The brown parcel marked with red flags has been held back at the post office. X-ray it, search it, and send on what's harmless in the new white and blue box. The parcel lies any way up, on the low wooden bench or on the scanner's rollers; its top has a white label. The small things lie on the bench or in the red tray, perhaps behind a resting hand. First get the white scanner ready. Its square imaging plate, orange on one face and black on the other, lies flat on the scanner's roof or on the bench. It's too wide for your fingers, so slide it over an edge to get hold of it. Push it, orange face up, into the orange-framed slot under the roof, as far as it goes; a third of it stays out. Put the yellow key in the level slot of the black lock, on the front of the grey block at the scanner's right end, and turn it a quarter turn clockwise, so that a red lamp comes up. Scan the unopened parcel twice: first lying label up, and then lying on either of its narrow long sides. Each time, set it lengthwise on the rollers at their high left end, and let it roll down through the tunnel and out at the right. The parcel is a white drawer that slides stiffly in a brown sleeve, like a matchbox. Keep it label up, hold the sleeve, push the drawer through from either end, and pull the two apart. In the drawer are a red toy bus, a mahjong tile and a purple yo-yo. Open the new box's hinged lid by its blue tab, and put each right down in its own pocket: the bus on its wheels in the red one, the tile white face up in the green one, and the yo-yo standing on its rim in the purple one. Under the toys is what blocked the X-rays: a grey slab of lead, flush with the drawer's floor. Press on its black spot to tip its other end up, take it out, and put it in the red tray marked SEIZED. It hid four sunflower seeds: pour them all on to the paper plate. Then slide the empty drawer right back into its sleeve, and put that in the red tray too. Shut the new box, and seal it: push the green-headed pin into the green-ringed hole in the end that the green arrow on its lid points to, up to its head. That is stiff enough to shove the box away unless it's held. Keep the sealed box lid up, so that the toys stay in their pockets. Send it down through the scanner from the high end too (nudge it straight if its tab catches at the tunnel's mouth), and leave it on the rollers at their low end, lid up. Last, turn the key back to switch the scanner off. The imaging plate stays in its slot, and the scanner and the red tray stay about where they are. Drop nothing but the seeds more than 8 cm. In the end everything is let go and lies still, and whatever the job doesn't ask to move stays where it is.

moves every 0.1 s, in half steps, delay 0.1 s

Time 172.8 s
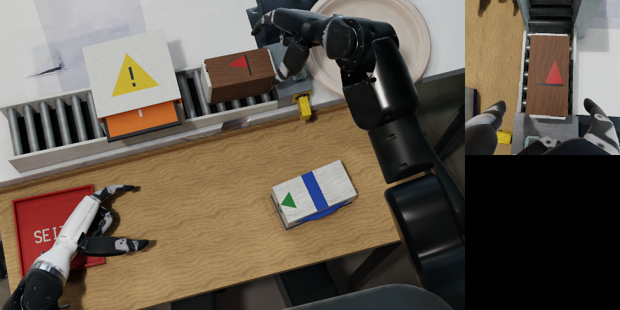C571 R512754375447582480469504595076e560721306 L463782320594524523473514595085e450765229

R494536499500502500500
R493532497
R493532495
R493532495
R497522495
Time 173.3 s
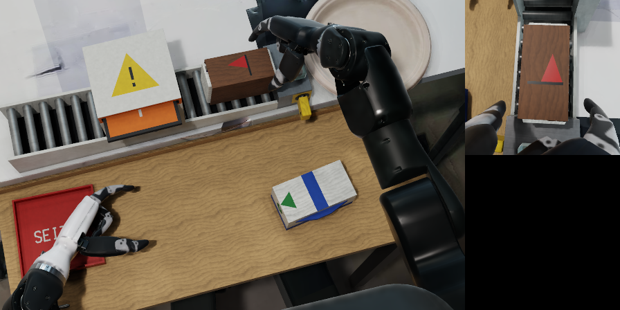C571 R511761376447583481470503595076e559723306 L463782320594524523473514595085e450765229

R498512498
R500504500500500500460
R500502500500500502460
R498500500500500502460
R498500500500500500460e491502496
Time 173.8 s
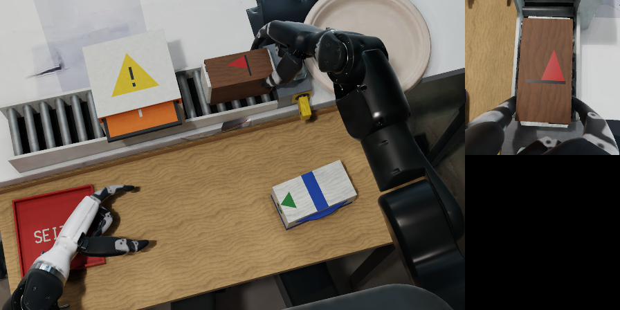C571 R511762375447583480470504595050e559723305 L463782320594524523473514595085e450765229

R498500500500500500460
R496500497500500500460
R498482498
R501464496
R502454498
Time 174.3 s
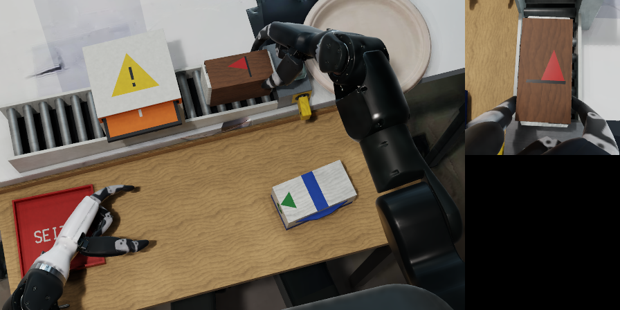C571 R511762374447582479470505595050e558724305 L463782320594524523473514595085e450765229

R503446505
R503462507
R504474511
R506486509
R506488509
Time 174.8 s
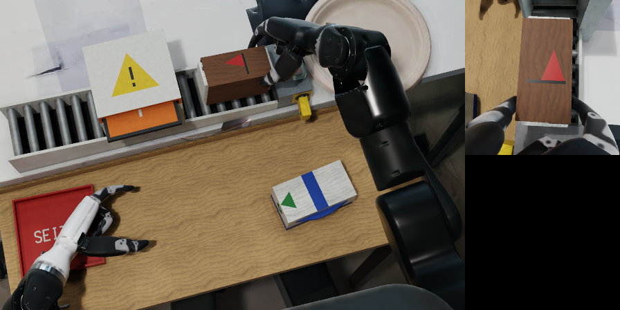C571 R510756373446582478469505595050e558723305 L463782320594524523473514595085e450765229

R507488507
R507488507
R503492507
R503494505
R502496502
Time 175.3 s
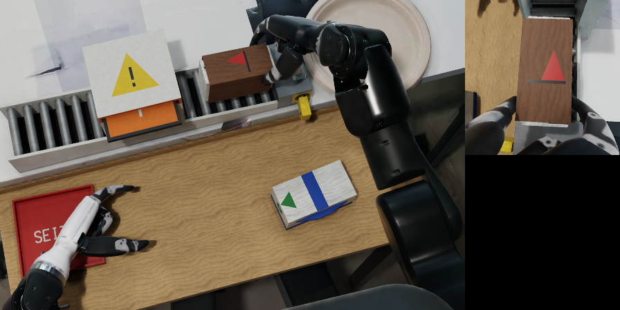C571 R510755374447582479470505595050e559724305 L463782320594524523473514595085e450765229

hold
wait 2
R507488483516498503490 L514488503
R515478466532498504490 L525476507
R518492448535498507490 L523478507
R520516441531498506490 L514490503
